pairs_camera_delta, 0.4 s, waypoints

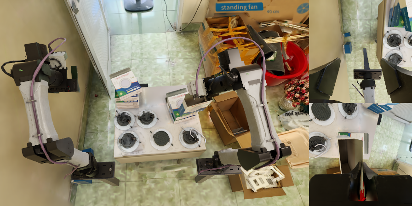R 177 -47 767, -64 19 74, -26 -97 3, 4. L -368 -56 792, 0 0 100, 100 -4 0, 87. Camera 962, -2 -48 -87

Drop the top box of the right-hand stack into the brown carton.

R: position x=-1 y=-2 z=-6 rotation rx=+1.9 ry=-0.9 rz=+0.0 grip=-2 | L: position x=+0 y=+0 z=+0
